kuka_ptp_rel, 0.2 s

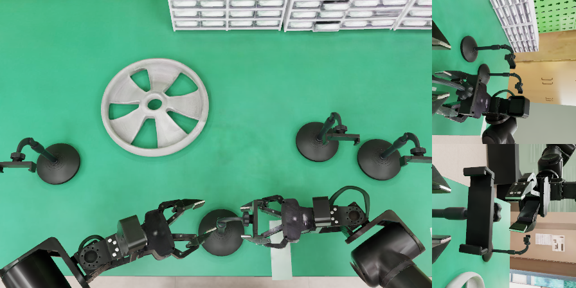R joints -37 -38 69 -71 -47 -23 56, 430 -36 139, -5 99 -17, 100 5 0, 51. L joints -18 59 -47 -119 46 9 -16, 423 48 220, 42 -87 -25, -90 -43 -3, 49. Camera 296 13 947, 36 3 -93, 4 -100 -1

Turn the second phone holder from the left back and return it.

R: PTP_REL {A1 -0.02, A2 0.31, A3 0.11, A4 0.01, A5 0.20, A6 0.10, A7 -0.36}
R: GRIP(49.6)
L: PTP_REL {A1 9.94, A2 -2.55, A3 -1.09, A4 -4.12, A5 -5.60, A6 -4.31, A7 21.09}
L: GRIP(49.1)
